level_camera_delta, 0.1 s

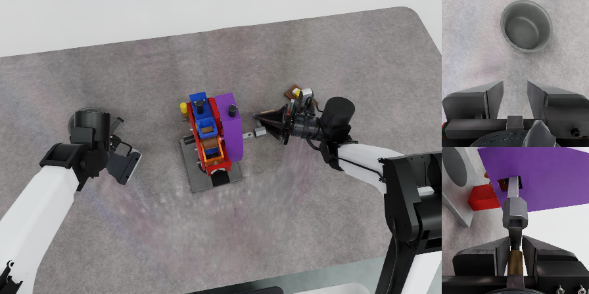R 94 635 343, -96 9 25, -5 -98 17, 15. L -294 645 269, -31 84 45, 56 -22 80, 29. Camera 748, 0 92 39, 100 0 0

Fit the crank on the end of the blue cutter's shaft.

R500500500500500500485 L498508505499501499499
